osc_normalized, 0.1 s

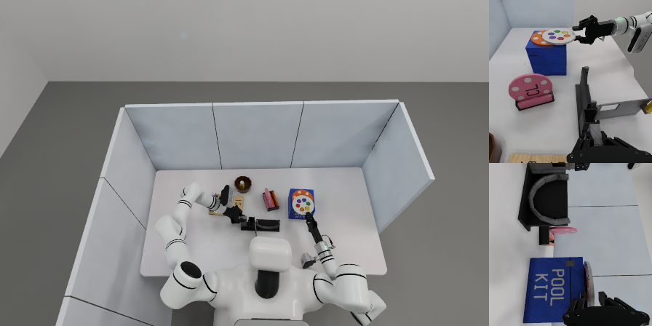R 388 -222 120, 96 29 -1, 1 0 100, 25. L 386 86 88, -2 -66 -75, -100 3 0, 16. Camera -181 45 1381, 57 3 -82, 2 -100 -2

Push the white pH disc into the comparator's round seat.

[0.016, 0.002, 0.000, 0.000, 0.000, 0.000, 0.17, 0.000, 0.000, 0.000, 0.000, 0.000, 0.000, 1.00]
